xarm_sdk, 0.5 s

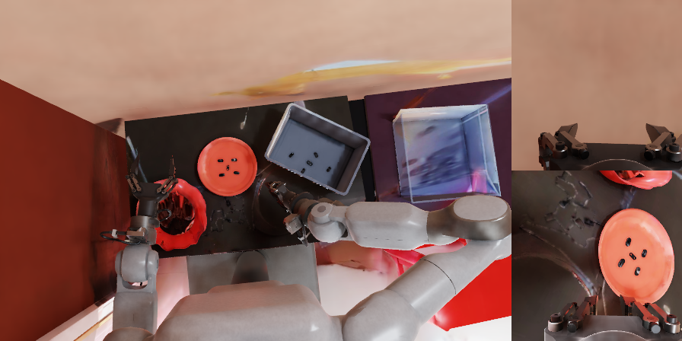R 308 -94 117, 35 42 -84, 78 36 51, 31. L 418 210 319, 96 -15 -26, -16 -99 -1, 89. Camera 273 -44 1408, 7 -1 -100, -10 -99 0
right.set_servo_cartesian([308.3, -93.5, 116.7, 148.7, -11.4, 121.9])
right.set_gripper_position(291)
left.set_servo_cartesian([417.7, 209.6, 319.0, -178.2, -75.2, -10.7])
left.set_gripper_position(850)

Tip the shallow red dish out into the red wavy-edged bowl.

right.set_servo_cartesian([309.4, -74.7, 96.7, 148.7, -8.2, 129.1])
right.set_gripper_position(284)
